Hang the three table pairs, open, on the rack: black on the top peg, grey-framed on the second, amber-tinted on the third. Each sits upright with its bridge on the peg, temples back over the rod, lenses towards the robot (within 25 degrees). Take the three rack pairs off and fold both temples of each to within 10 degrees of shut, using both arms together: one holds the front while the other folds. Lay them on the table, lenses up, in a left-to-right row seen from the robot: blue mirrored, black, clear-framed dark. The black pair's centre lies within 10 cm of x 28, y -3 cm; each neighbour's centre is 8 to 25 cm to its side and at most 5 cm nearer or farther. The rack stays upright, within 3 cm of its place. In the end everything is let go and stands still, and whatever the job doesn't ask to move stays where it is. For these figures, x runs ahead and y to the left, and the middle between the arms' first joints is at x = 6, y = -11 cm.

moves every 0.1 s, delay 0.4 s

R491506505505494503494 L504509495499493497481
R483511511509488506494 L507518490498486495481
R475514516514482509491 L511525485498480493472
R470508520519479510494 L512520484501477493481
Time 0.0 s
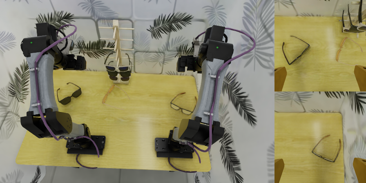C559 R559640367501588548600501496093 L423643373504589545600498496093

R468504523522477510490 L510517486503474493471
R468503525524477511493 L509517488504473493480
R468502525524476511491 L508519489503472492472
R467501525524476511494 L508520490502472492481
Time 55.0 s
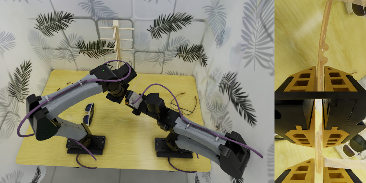C559 R484672346422530555548470583007 L479672349507596529550472582007

L500500500500500500519
L500500500500500500519
L500500500500500500515
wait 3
L497486496
L494472492
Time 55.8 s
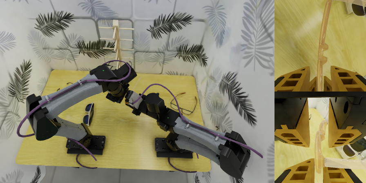C559 R484673346422530555548470583007 L479672349507596529550472582025

L491462488
L474473489501500502500
R500502499 L460486493502500503500
R500502499 L455495495503500504500
R500502499 L450502498504501504500
L450508501504503505500
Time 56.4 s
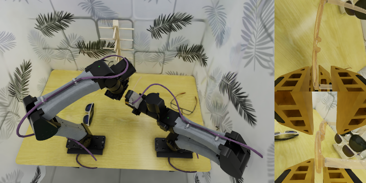C559 R484672346422529556548470582007 L479663349511595531549468581025

L449512504504503505500
L464510502503505503500
L468509502504507502500
L468509504505508500500
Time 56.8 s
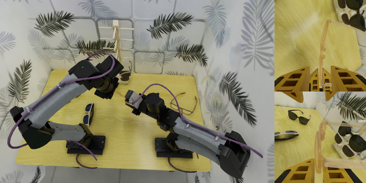C559 R484672346422529556548470582007 L465659349509593536546464581025

L462510507507507500500
L474507505507508500500
R499498499500496501494 L478506507507510500500
R497495499499491504494 L475507510507511499500
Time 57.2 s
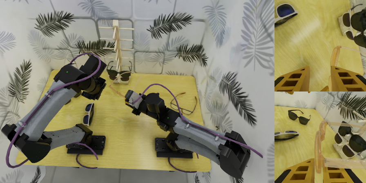C559 R484672346422529556548470582007 L453661350506592538545464582025

R496491498499488506494 L466508512508509499500
R496490499501489506494 L477506509508511499500
R492482497502484509494 L496502507508513499500
R490476496503480511494 L507500505507513499500
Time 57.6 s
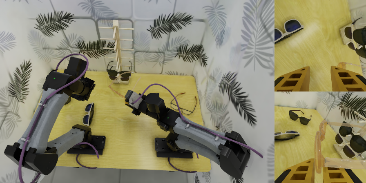C559 R483672346421529554546471584007 L440663351505591541544461581025

R490471497504477514494 L508500504506510499500
R488464494505474516494 L506501503505507500500
R486458493507473518494 L505501503504505500500
R486452492508472519494 L504502503504504500500
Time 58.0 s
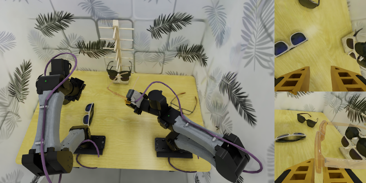C559 R483672346415528545539476589007 L431665353505590544544459580025

R487449495509472519494 L503500503503503499500
R489449497509474519494 L503500503503502499500
R493454507508478516494 L502499502
R497459516508481514494
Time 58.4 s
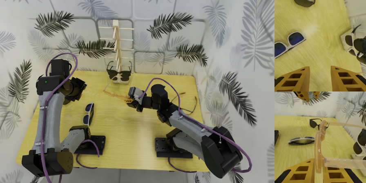C559 R481672345406522525522485596007 L432665353507589545548457577025

R501464529509487510494
R503470537509491507494
R504475531508494505494
R505479533507496503494
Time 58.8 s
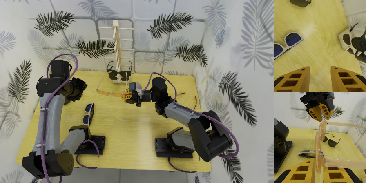C559 R478664346400508504503486599007 L432665354509588547549455574025

R506483537507497502494
R505486531506498501494
R505488532505499501494
R505489532506499500494
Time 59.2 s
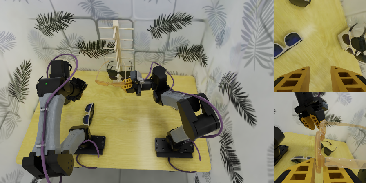C559 R477658357400501496496481598007 L432665354509587548549454574025

R506489538505500500494
R507491538
R507496527
R506498524496500500494
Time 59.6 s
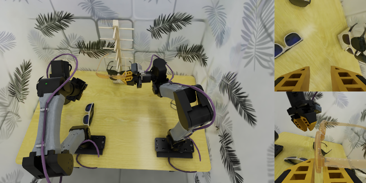C559 R478655366400500494494477597007 L432665354509587548549454574025

R506498523494500500494
R506497524493500500494
R507494520495501500494
R507493517494501500494
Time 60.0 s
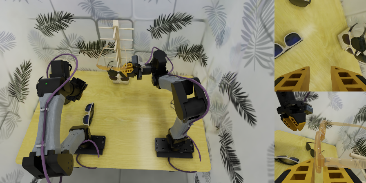C559 R478652375400500494495472596007 L432665354509587548549454574025

R506494516493501500494
R506496518491501500494
R507498518491501500494
R507497518491501500494
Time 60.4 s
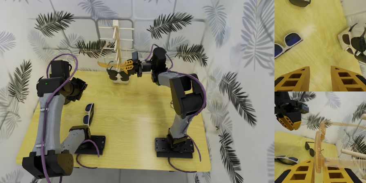C559 R478652379400499494494476597007 L432665354509587548549454574025

R507496516493501501494
R506495514495501501494
R506496511497501500494
R505495510
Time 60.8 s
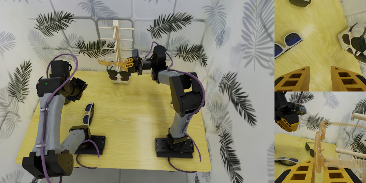C559 R479652383400499494494483598007 L432665354509587548549454574025

R505495510
R506496509
R506497509
R505499508
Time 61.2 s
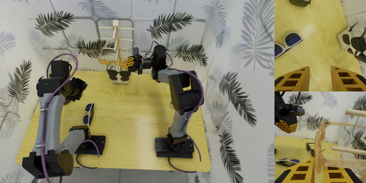C559 R479652384400499494494486599007 L432665354509587548549454574025

R502501505
R500503502
R500503501
hold
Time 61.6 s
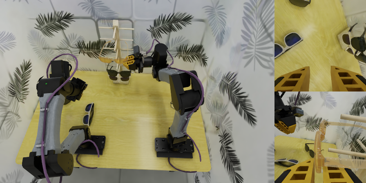C559 R480650385400499494495485599007 L432665354509587548549454574025

hold
hold
hold
R502501503500499499494
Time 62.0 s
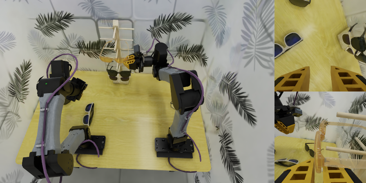C559 R480651386400499495495488599007 L432665354509587548549454574025

R504503506498499497494
R505503511498499498494
R505504512497499498494
R504505513496499499494
R504503513496499500494
R503502511497499500494
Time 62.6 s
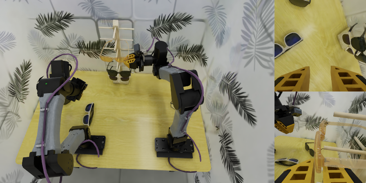C559 R481650388400500494494488599007 L432665354509587548549454574025

R503502510496499500494
R501503505496499500494
R499506501494499501494
R499507499494499501494
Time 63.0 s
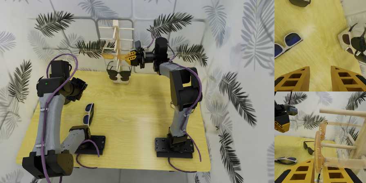C559 R482651393400501494494491599007 L432665354509587548549454574025

R498508498495499501494
R498509496496499501494
R498510495496499501494
R498510495497499500494
